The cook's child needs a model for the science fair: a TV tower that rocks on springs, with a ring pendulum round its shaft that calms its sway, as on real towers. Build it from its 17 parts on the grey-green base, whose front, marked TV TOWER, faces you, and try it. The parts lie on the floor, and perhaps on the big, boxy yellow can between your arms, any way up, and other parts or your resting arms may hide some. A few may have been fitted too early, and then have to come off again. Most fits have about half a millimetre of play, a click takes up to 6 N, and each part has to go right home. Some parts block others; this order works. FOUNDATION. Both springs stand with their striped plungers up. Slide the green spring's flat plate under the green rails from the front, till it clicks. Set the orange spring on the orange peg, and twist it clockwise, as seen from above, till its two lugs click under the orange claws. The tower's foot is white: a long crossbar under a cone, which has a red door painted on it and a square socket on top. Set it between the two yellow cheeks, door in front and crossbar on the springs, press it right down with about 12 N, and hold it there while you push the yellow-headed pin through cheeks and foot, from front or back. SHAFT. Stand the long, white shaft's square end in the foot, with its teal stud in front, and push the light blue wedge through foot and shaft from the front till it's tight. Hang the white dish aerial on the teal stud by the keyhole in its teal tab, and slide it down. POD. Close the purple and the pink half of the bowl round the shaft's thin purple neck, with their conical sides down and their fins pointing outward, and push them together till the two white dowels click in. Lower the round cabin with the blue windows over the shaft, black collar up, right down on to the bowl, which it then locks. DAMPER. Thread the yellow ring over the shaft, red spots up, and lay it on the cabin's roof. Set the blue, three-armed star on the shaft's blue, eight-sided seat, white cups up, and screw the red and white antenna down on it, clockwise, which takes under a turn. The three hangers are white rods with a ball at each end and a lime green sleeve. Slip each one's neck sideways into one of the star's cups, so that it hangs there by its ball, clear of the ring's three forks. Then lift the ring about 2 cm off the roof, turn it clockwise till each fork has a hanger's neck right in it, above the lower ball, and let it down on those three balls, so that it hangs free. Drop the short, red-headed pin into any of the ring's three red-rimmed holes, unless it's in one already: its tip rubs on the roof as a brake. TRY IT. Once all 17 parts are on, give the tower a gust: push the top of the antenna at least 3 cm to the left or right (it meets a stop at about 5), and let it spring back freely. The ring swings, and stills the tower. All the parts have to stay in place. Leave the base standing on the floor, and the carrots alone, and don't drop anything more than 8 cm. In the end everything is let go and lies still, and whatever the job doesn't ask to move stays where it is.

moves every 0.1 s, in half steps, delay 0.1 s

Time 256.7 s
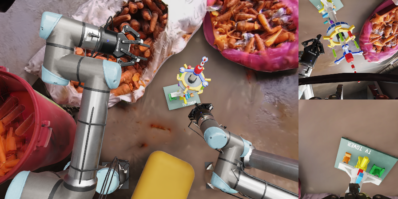C576 R564760311500583556420534450000 L499671337586551500520467592041

R563282510455452453500
R559282521454446459500
R549284536455434463500
R543284547456424466500
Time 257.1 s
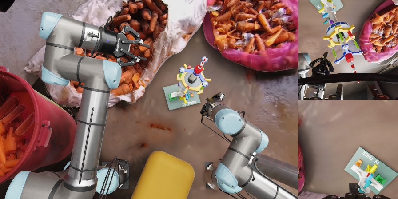C576 R571733312507591541440536429000 L499671337586551500520467592041

R522290564456414476500
R506296581455410482500
R480308600455408492500
R458320614453410498500
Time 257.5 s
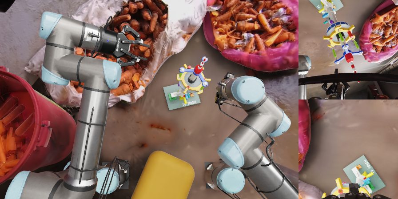C576 R573708320506597525472526407000 L499671337586551500520467592041

R434338620455410500500
R415354622455410500500
R425416598465426500500
R439474572473444500500
